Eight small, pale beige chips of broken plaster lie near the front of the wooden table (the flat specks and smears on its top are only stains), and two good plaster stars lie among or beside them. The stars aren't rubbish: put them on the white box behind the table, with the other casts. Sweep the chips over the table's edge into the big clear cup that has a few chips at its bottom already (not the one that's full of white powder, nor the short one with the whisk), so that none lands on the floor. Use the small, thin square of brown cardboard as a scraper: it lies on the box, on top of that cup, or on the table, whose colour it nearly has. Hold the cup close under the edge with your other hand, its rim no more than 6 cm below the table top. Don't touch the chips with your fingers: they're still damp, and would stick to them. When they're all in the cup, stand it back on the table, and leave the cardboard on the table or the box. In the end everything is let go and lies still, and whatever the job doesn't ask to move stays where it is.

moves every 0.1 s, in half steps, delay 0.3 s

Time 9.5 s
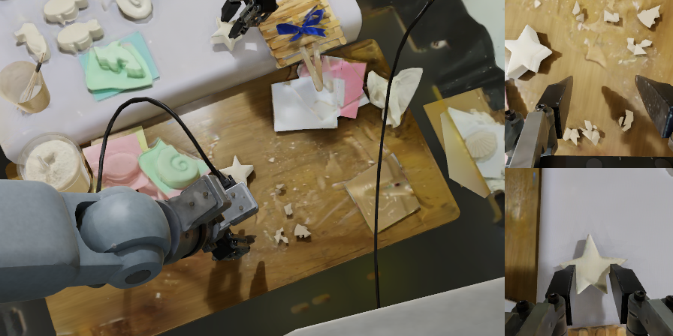C573 R487714367458589483462500593028e573604323 L497720294542588523551498414054e400595261

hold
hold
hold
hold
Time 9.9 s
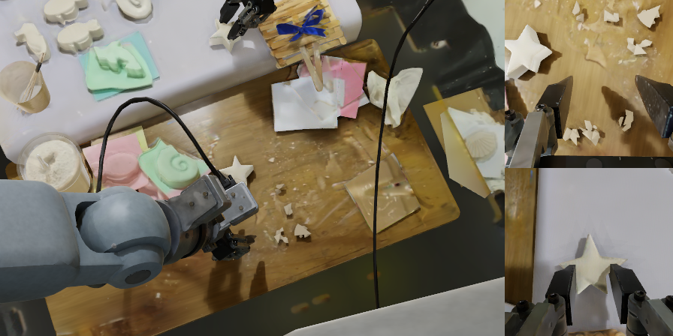C573 R487715367458589482462500592028e573607323 L497720294542588523551498414054e400595261

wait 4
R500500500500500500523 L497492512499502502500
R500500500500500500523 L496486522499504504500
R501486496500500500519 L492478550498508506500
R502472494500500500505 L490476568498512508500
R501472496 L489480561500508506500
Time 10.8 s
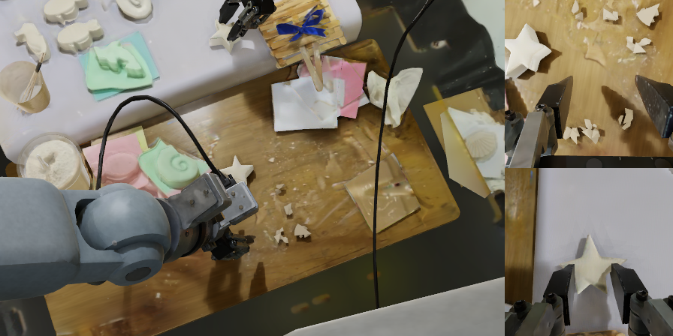C573 R487715367457589482462500592044e573606323 L497719295541588522550498413054e401593262

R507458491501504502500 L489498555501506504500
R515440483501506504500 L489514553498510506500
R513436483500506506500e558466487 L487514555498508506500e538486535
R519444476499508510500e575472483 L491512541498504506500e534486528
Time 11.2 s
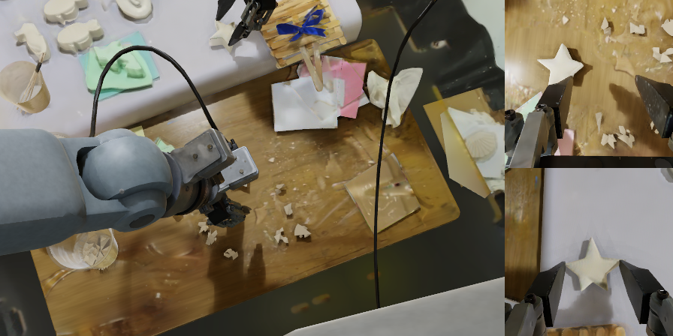C573 R488711366457589483463500593049e577602322 L496716305539590517543498410054e406588265

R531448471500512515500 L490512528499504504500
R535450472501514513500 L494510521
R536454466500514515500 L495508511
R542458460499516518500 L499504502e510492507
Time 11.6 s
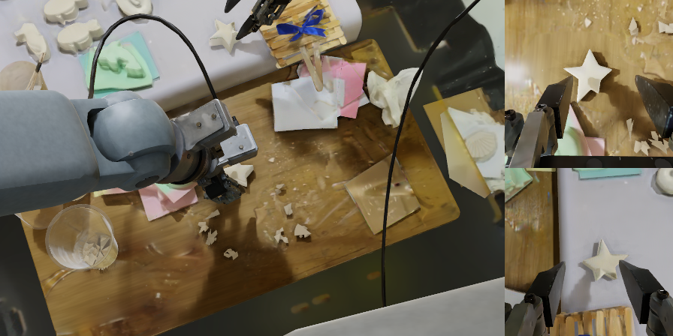C573 R493699363450586487470497595049e590596318 L495719313537592514539498408054e411586270

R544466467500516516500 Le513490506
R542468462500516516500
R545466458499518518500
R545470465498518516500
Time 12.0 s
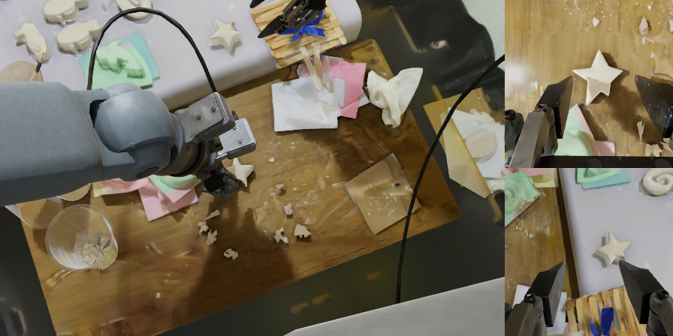C573 R502691359440580494482494598049e610593310 L494720314537592513538498408054e412586271

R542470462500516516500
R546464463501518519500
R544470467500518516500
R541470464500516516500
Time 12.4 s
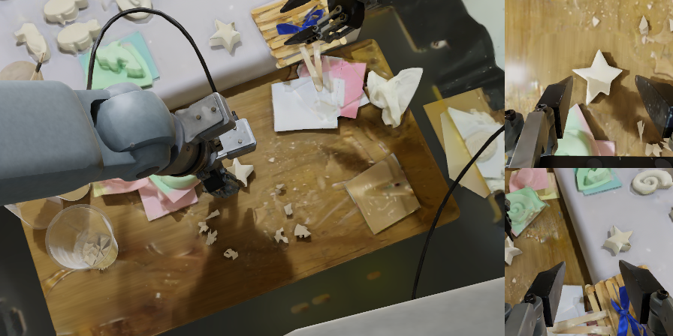C573 R511684353431572503496492600049e628595298 L494720314537592513538498408054e413586272

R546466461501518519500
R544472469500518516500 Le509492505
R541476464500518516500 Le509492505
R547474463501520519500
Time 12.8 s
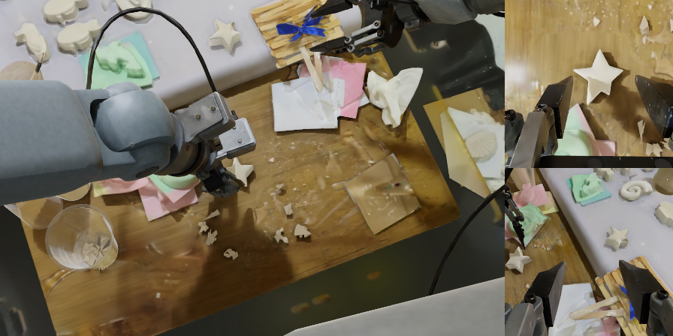C573 R520678348424564512509492599049e641600284 L494720314537592513539498408054e413585272

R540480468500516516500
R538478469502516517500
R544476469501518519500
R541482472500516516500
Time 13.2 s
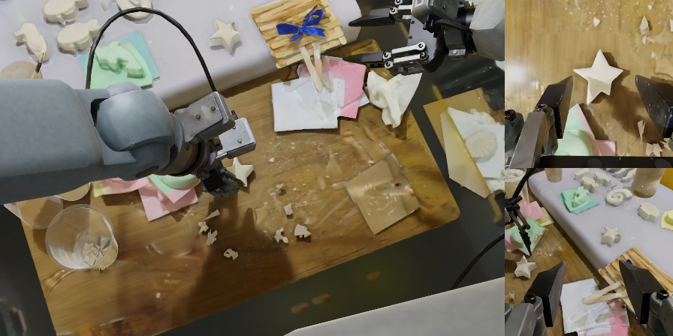C573 R531673342419554524525495597049e654613260 L494720314537592513539498408054e414585272

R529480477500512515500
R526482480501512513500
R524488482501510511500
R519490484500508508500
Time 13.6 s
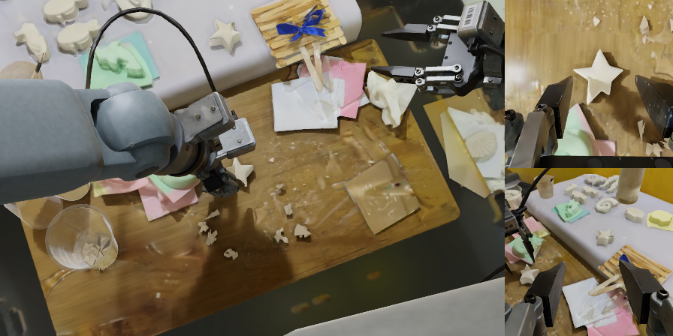C573 R539670337417545532535497594049e657624243 L494720314537592513539498408054e414585272

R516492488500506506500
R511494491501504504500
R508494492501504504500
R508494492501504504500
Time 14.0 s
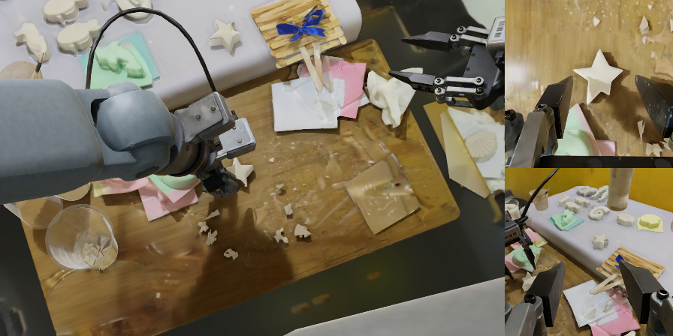C573 R544668334417539539542500591049e657630230 L494720314537592513539498408054e414584272

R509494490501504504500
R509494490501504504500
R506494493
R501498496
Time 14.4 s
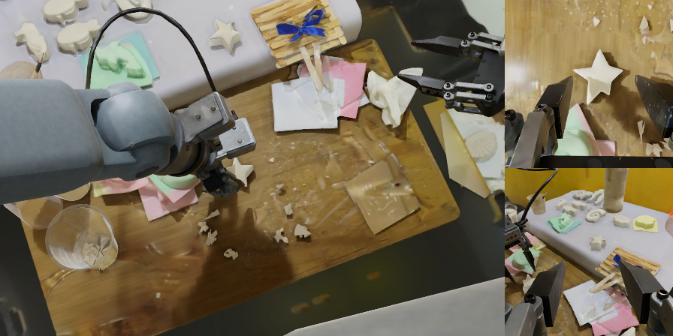C573 R546667333417537541544501590049e656633225 L494720314537592513539498408054e414584272

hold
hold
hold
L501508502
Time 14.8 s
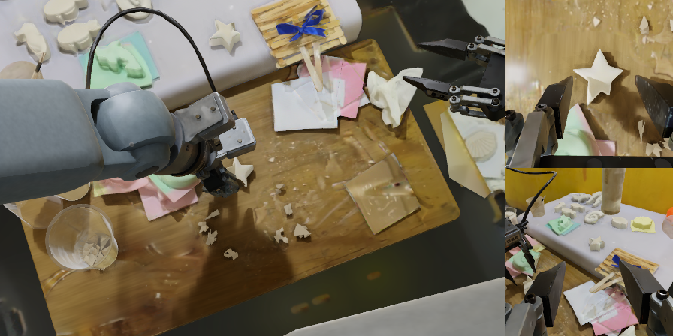C573 R547666332417536542546501589049e655634222 L494720314537592513539498408054e414585272

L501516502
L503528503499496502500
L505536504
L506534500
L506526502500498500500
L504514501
